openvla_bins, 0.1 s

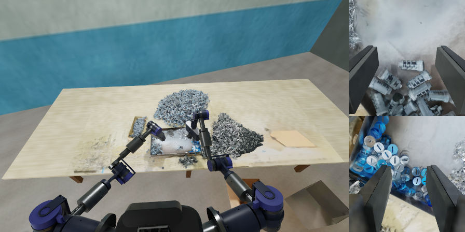R 151 200 1338, 1 66 75, -58 -61 55, 29. L -131 204 1400, 14 46 88, 87 37 -33, 49. Camera 1252, -2 -67 -75

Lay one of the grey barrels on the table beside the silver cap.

128 128 128 128 128 128 78 129 132 133 128 128 127 136
